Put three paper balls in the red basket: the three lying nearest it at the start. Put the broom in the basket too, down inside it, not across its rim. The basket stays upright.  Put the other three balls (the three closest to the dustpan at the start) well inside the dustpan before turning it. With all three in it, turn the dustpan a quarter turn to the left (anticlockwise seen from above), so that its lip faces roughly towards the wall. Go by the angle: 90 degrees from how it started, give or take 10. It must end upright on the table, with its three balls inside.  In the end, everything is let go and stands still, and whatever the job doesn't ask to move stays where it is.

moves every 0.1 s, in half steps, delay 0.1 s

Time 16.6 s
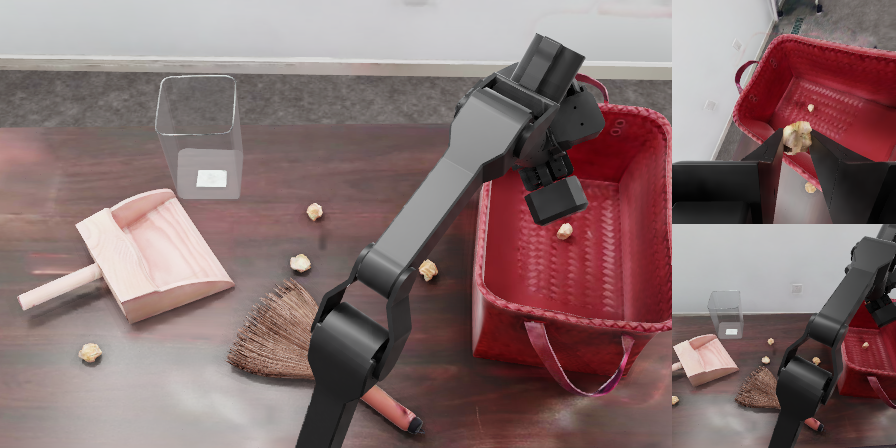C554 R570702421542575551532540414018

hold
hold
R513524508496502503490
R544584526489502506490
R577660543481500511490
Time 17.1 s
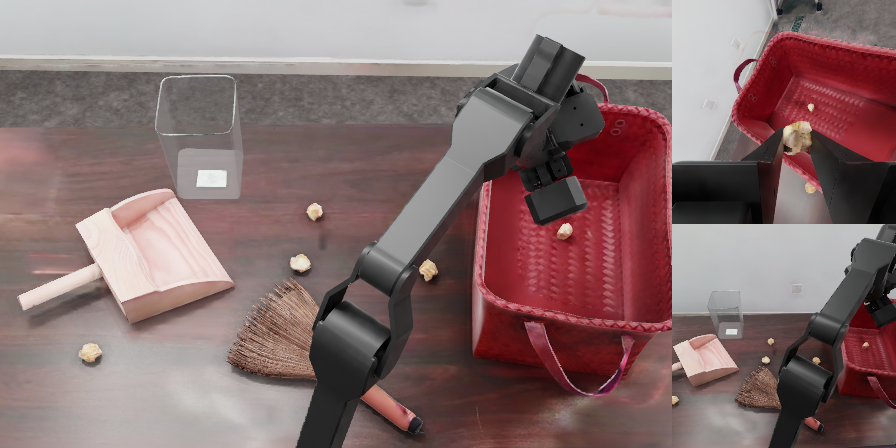C554 R573708423541577548531538413018

R593722543476500518490
R585746528475500520490
R564718511478500517490
R538644498485500510490
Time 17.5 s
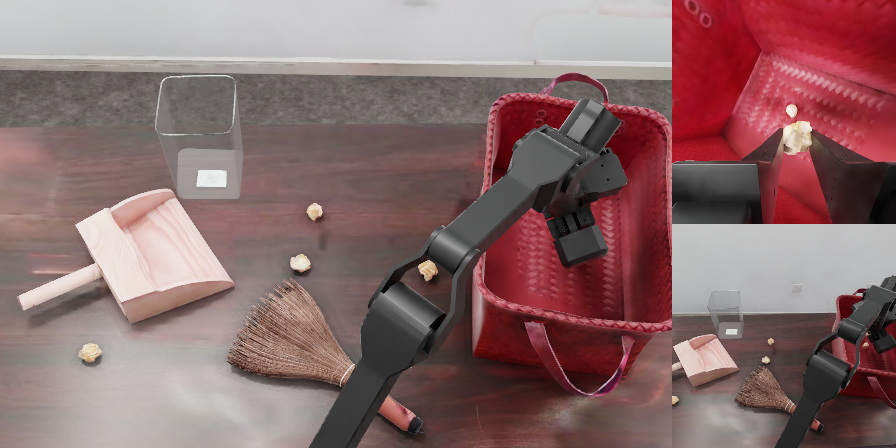C554 R588748428532588536527528408018

R514560498495500505490
R502508502
R500496502
hold
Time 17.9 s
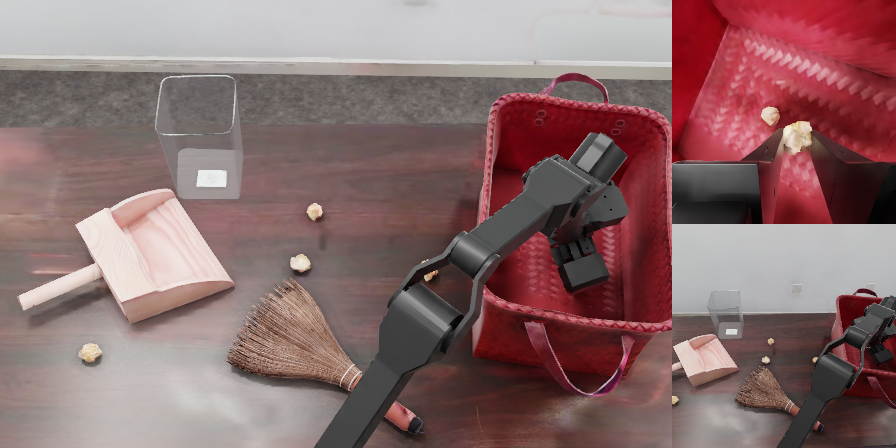C554 R590761428528590532526525407018

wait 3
R502508500
R501514504
R500522502
R500522500
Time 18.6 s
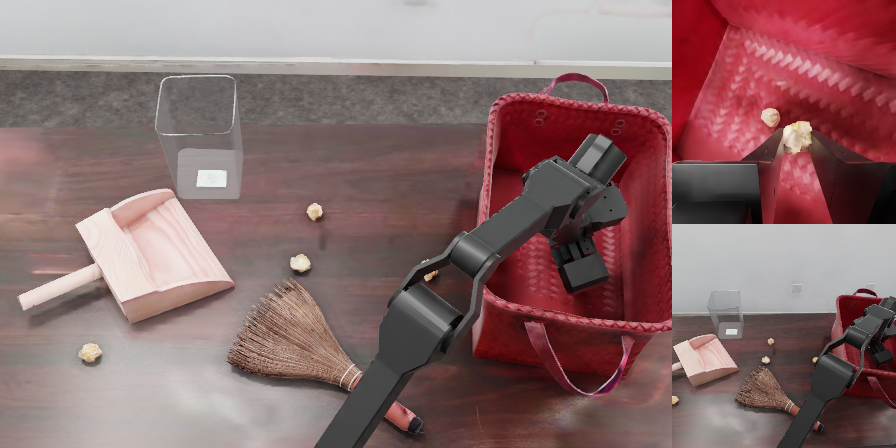C554 R591763428529590532526525407018

R500518500
R498516498
R500510498498500500521
R500504498498500500521
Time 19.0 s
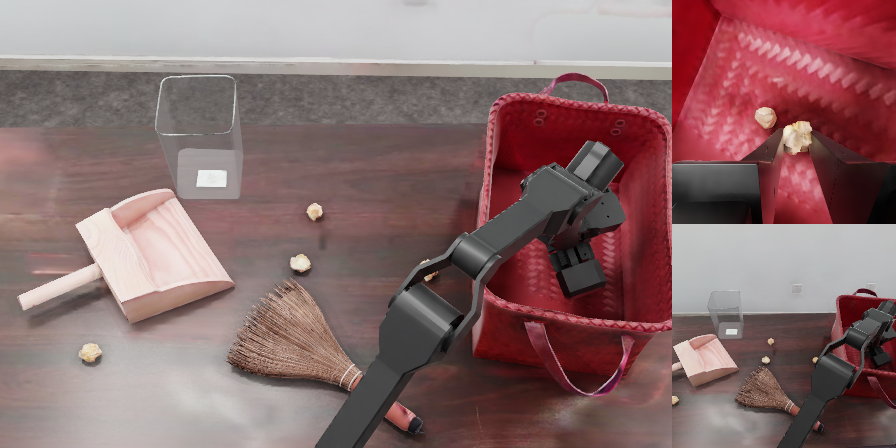C554 R591766428529590532526525407018

R500500500500500500520
hold
hold
hold
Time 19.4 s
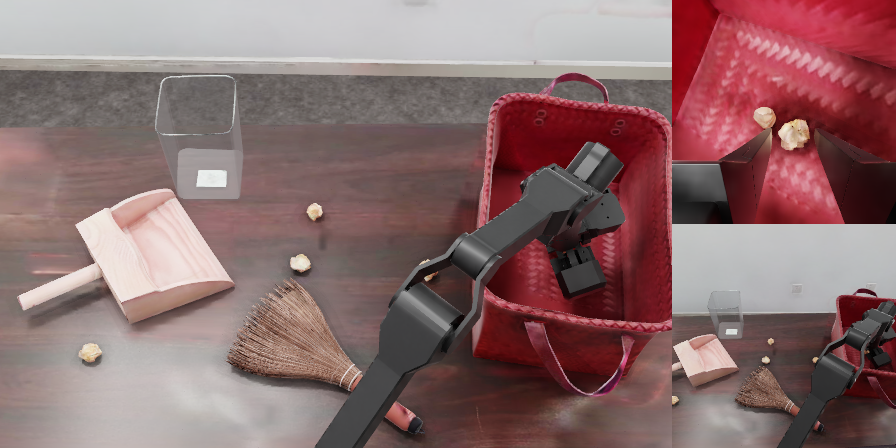C554 R591766428529590532526525407038

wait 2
R498476500
R498454498500500498500
R494422499503498492514
R490404497504498489514
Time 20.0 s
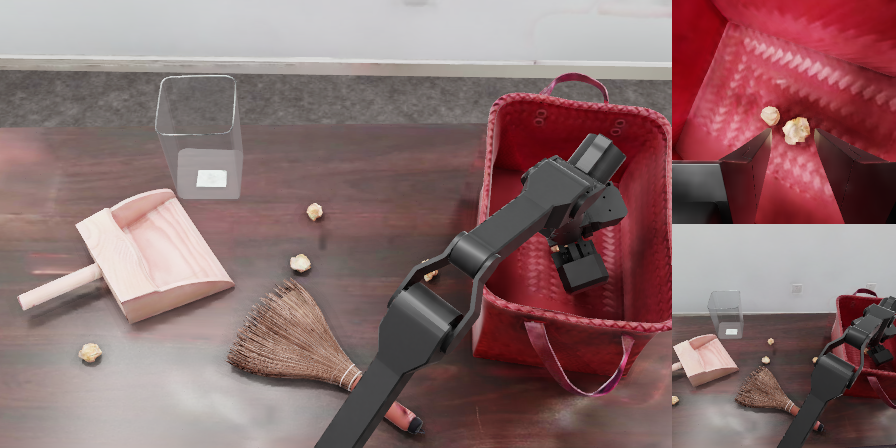C554 R590758428530590533527525407046

R470402500504498487506
R454404501504496487500
R442414502503494490500
R437418501503494490500
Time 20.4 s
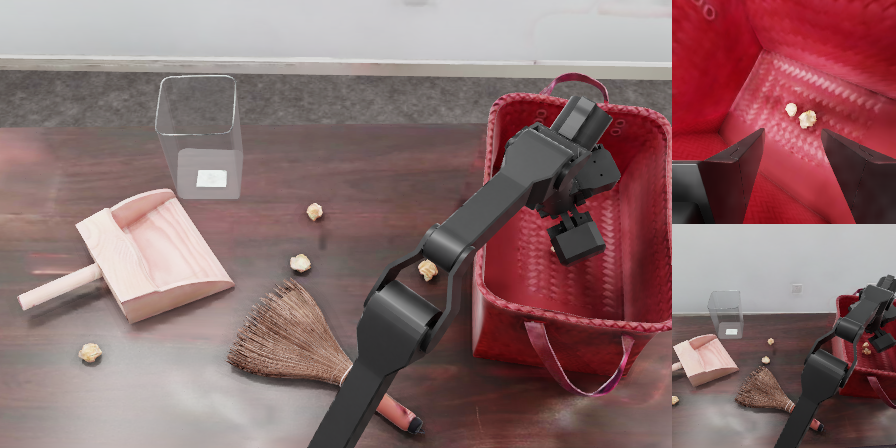C554 R582739429536586536533525409051

R433420500500496488500
R430422502500494488500
R428426502501494490500
R425428501501494490500
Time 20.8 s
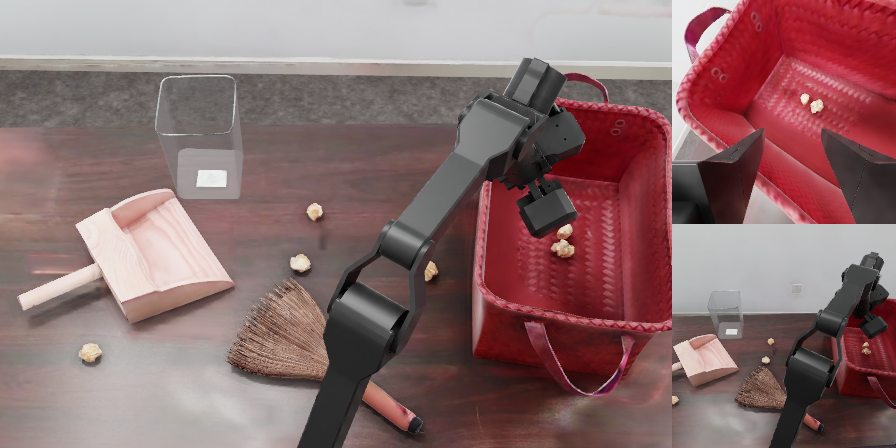C554 R570725429541583538538522410051

R425430501503496490500
R423430501503498492500
R437444501501498494500
R453458499501498494500
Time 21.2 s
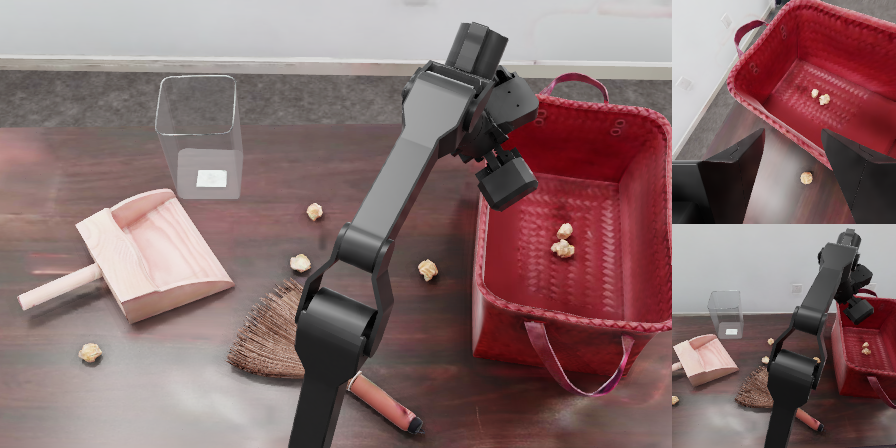C554 R554709430545580540542520412051

R479478497
R496492499
hold
hold
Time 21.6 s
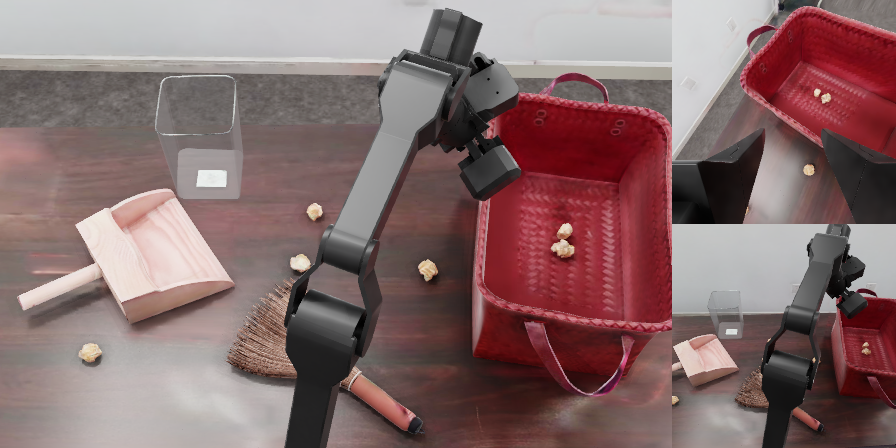C554 R551706430547578541544520412051

hold
R498508502498502502500
R495532505494502503500
R485564506488500502500
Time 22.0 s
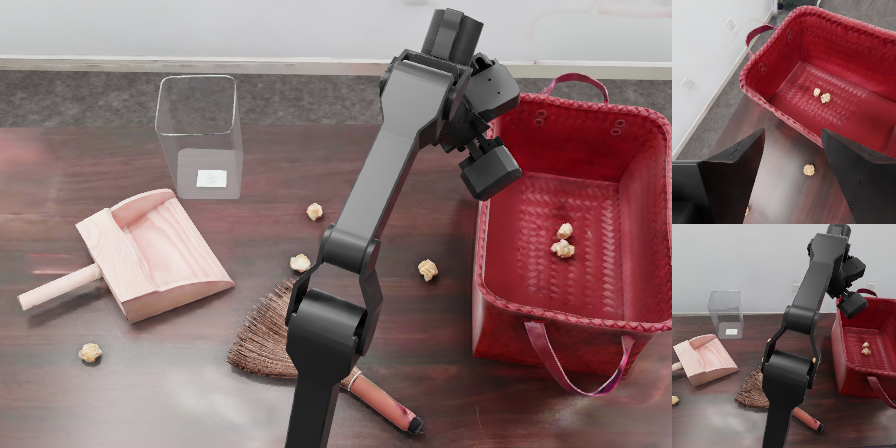C554 R551708430546579540543519412051

R476594503484498502500
R469616496480498505500
R462628487477498505500
R458632476476498503500
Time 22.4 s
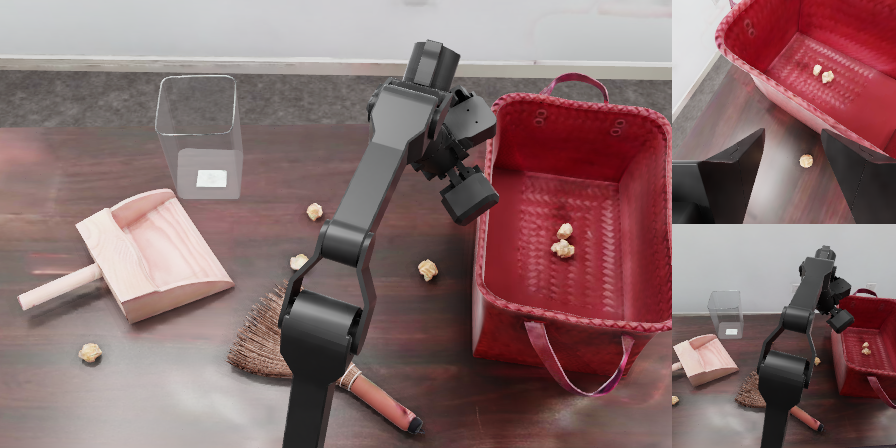C554 R545730429543585529544508410051

R457628466478498501500
R460620459478498499500
R463598457480498499500
R472572462486500500500
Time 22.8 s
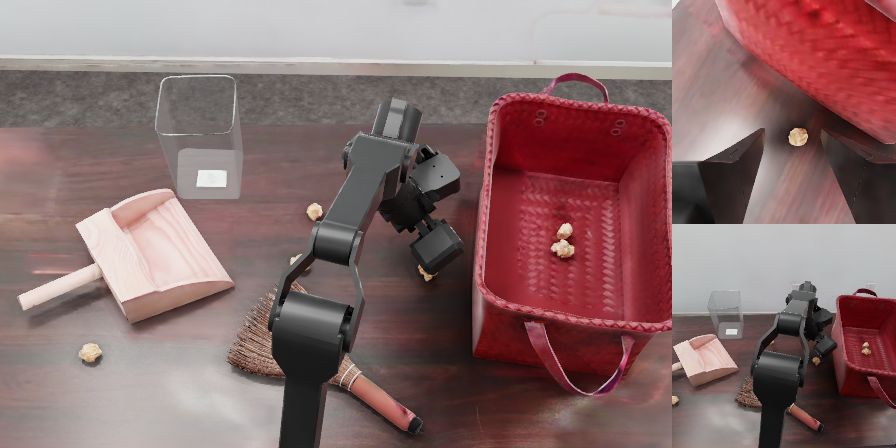C554 R536754421543589516545494411051

R482544474492500501500
R495518491
hold
hold
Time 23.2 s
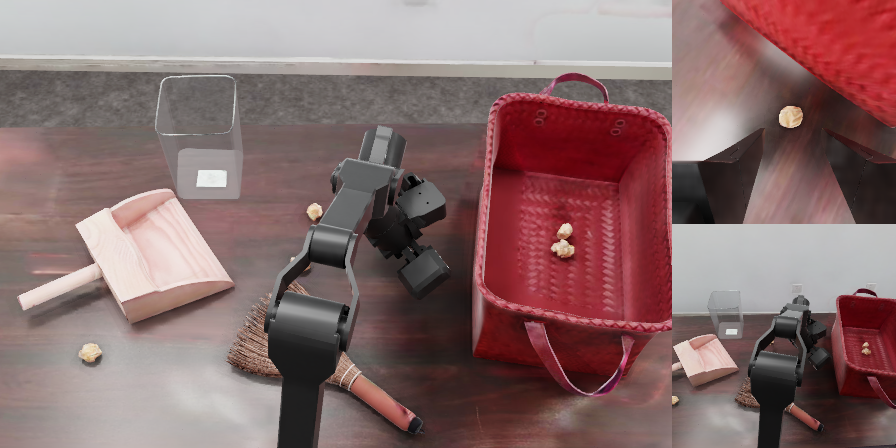C554 R534759418542590513545491411051

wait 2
R504508501
R510516503
R511522504
R510524503
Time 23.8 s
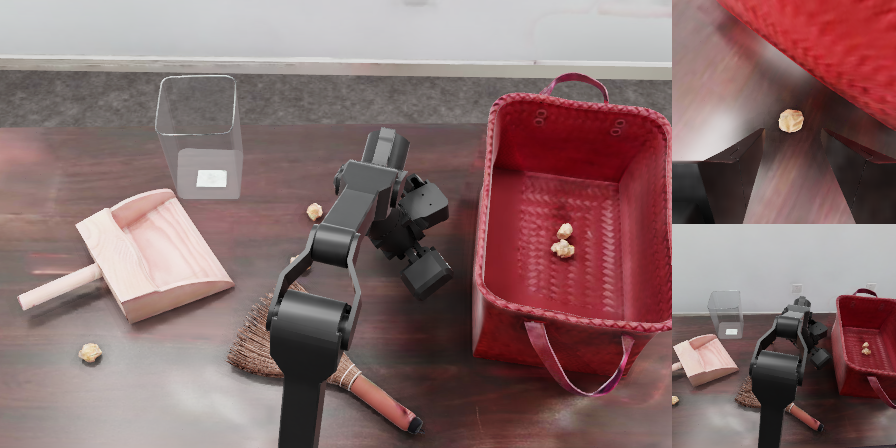C554 R536761418543590513545492411051

R510524503500500498500
R513522504
R513522504
R510522503
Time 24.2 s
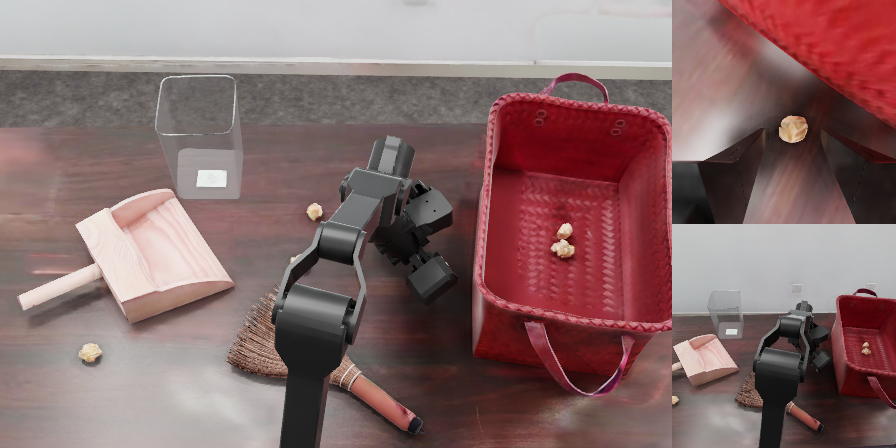C554 R538766419543589513545492411051

R508518501
R506514501
R502506502500498500460
R500502500500498500460
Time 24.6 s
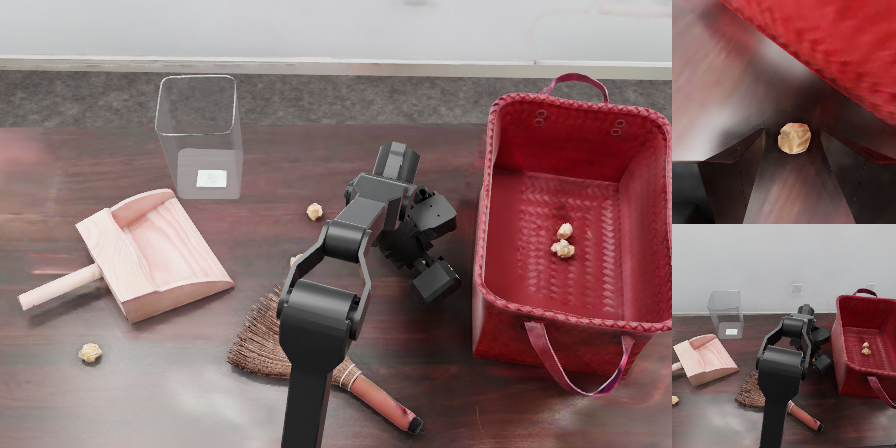C554 R539769420543589513545492411044

R500502498500500500464
R502500500500500500483
R502500500500500500484
R500498500500500500484
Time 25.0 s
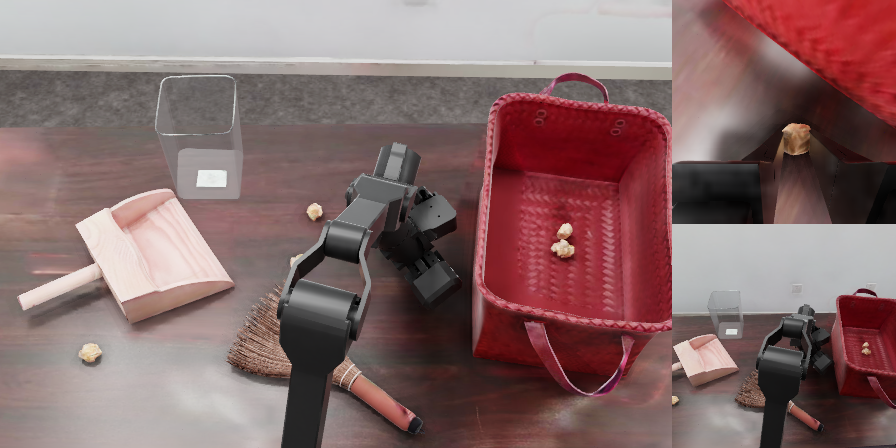C554 R539769420543589513545491411017

R500500500500500500484
R498476498
R500450498
R498418498504500501490
R500398498508498501490
R497390496510500503490
